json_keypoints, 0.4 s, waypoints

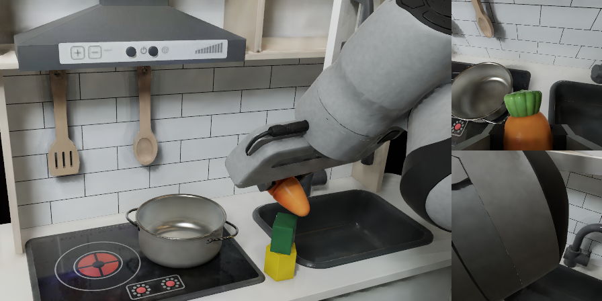R 379 30 188, 58 12 -81, 17 -99 -3, 34. Camera -112 347 460, 83 -40 -38, -41 -91 6
{"arm": {"points": [309.0, 15.6, 284.4, 374.0, 56.7, 188.3, 383.1, 3.2, 186.9]}}

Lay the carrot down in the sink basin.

{"arm": {"points": [379.9, -111.9, 208.6, 437.8, -88.4, 103.5, 435.7, -135.6, 102.4]}}
